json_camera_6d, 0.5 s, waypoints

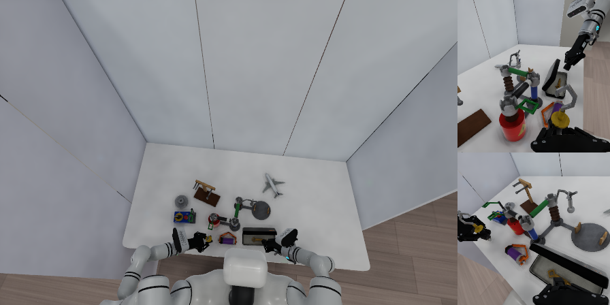R 164 419 1214, -57 3 82, 77 -34 54, 0. L -91 405 1206, 77 1 63, 32 85 -41, 14. Camera 1349, -1 -46 -89
{"right": {"position": [0.164, 0.419, 1.214], "rotation": [-0.302, -0.938, -0.170, 0.767, -0.345, 0.542], "gripper": 0.000}, "left": {"position": [-0.091, 0.405, 1.206], "rotation": [0.548, -0.521, -0.654, 0.321, 0.853, -0.411], "gripper": 0.014}}

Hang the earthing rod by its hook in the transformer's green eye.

{"right": {"position": [0.164, 0.419, 1.214], "rotation": [-0.303, -0.938, -0.169, 0.767, -0.345, 0.541], "gripper": 0.000}, "left": {"position": [-0.090, 0.405, 1.228], "rotation": [0.525, -0.533, -0.663, 0.328, 0.846, -0.420], "gripper": 0.000}}
